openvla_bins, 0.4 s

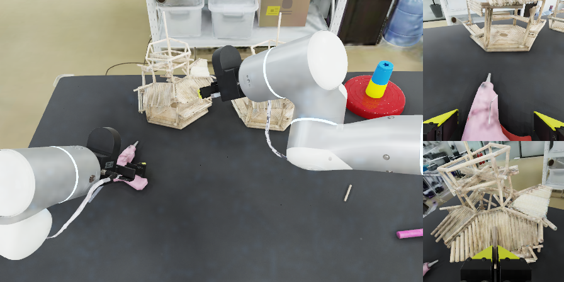R -22 -118 879, -61 5 79, 75 -27 60, 3. L -210 55 861, 26 -2 96, 94 24 -25, 85. Camera 690, -2 -67 -74

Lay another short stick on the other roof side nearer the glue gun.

128 128 128 128 128 128 0 128 128 128 128 128 128 255
